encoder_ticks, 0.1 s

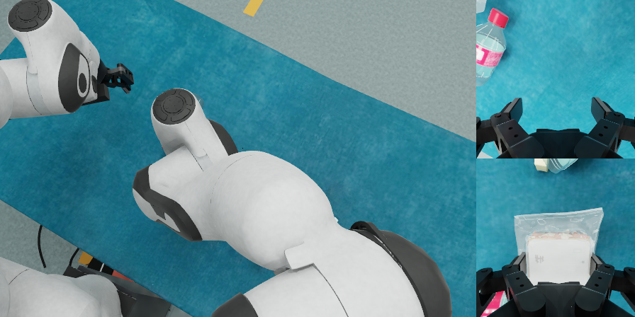R joints 31 24 17 -125 -13 147 105, 367 172 68, 1 -1 -100, -100 2 -1, 71. L joints 6 -2 16 -151 -7 155 128, 427 416 136, 13 -2 -99, -57 82 -9, 85. Camera 127 -49 1023, 30 14 -94, 43 -91 0
2406,2315,2241,620,1897,3725,3239,71,2119,2024,2229,334,1966,3812,3506,85

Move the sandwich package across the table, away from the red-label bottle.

2395,2303,2249,610,1905,3721,3225,71,2119,2023,2229,334,1966,3812,3506,85
